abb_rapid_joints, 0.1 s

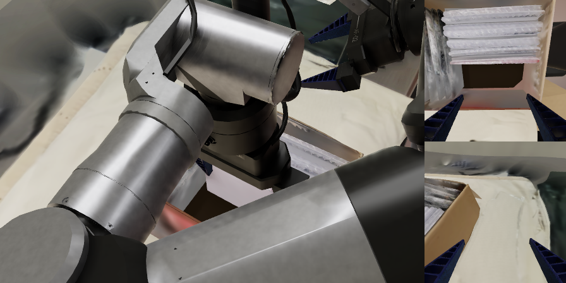R joints 35 -34 11 -140 -16 31 -84, 292 -212 134, 81 26 -53, 30 -95 -1, 103. L joints -58 54 -57 -132 69 84 94, 246 71 162, 0 -25 -97, -100 1 0, 102. Camera 37 483 795, 34 -55 -76, -85 -53 0
T_ROB_R: MoveAbsJ [35.3,-34.0,11.2,-139.8,-16.0,30.7,-84.0], vmax, fine, tool0;
T_ROB_R: g_MoveTo 102.8;
T_ROB_L: MoveAbsJ [-57.9,53.9,-57.2,-131.6,69.0,83.6,94.0], vmax, fine, tool0;
T_ROB_L: g_MoveTo 102.5;

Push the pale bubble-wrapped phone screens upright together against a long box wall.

T_ROB_R: MoveAbsJ [34.6,-34.7,9.9,-141.1,-16.6,32.2,-83.4], vmax, fine, tool0;
T_ROB_R: g_MoveTo 103.4;
T_ROB_L: MoveAbsJ [-57.5,56.8,-54.6,-133.2,71.5,82.6,94.7], vmax, fine, tool0;
T_ROB_L: g_MoveTo 103.4;
